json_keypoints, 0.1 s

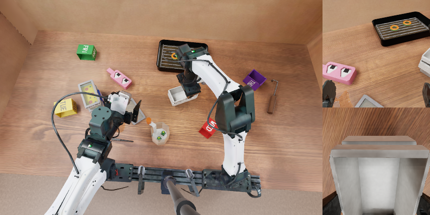R 380 -70 83, -4 -2 -100, -91 -41 5, 70. L 271 173 194, 89 -30 -34, -33 -94 -5, 90. Camera -19 39 858, 37 1 -93, 6 -100 1
{"right": {"points": [385.6, -68.1, 203.2, 421.5, -51.7, 81.2, 339.3, -89.1, 85.4]}, "left": {"points": [163.3, 208.4, 234.2, 252.3, 120.8, 191.0, 288.9, 224.8, 196.5]}}

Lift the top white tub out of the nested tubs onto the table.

{"right": {"points": [387.8, -67.8, 235.8, 410.2, -56.8, 115.8, 365.1, -77.4, 115.7]}, "left": {"points": [191.7, 179.5, 264.1, 261.8, 82.9, 208.0, 315.9, 177.4, 219.7]}}
